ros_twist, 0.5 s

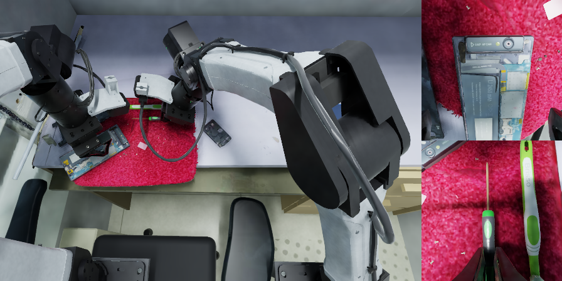R 352 118 41, -2 57 -82, 100 1 -2, 10. L 284 264 71, -1 0 -100, -79 -61 1, 92. Camera 55 -3 569, 41 2 -91, 2 -100 -1

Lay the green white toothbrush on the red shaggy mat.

right_twist: {linear: {x: -0.001, y: 0.000, z: -0.001}, angular: {x: 0.00, y: 0.00, z: 0.00}}
right_gripper: {position: 0.032}
left_twist: {linear: {x: -0.001, y: 0.001, z: 0.002}, angular: {x: 0.01, y: -0.01, z: 0.00}}
left_gripper: {position: 0.093}
